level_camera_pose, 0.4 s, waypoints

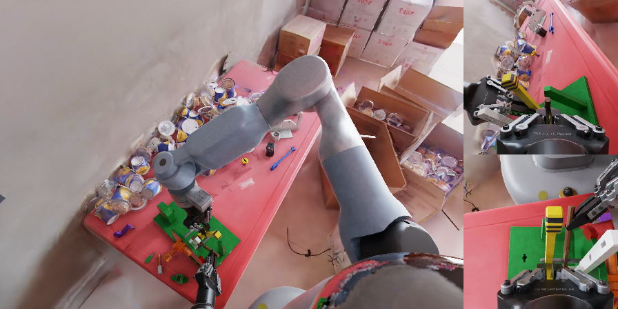R -80 814 300, 19 97 -18, -66 -1 -75, 10. L -57 796 235, 5 42 90, 44 80 -40, 9. Camera 906, 0 80 60, 100 0 0
R480704325519597482434499425010 L486699309505542590544580460009

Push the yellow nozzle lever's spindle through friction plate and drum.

R479704324519597482434499425000 L486699308505543590545580460000
